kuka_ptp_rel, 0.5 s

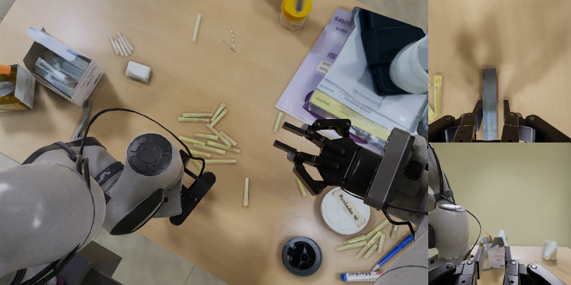R joints -120 -20 113 -137 93 70 -147, 444 -60 319, -6 100 0, 100 6 0, 30. L joints -61 12 22 -160 -26 170 86, 304 112 15, -1 0 -100, -98 18 1, 30. Camera 240 -39 1095, 18 10 -98, 48 -87 0

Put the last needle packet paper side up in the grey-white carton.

L: PTP_REL {A1 -0.81, A2 0.11, A3 0.69, A4 0.11, A5 -0.87, A6 -0.22, A7 0.50}
L: GRIP(0.4)
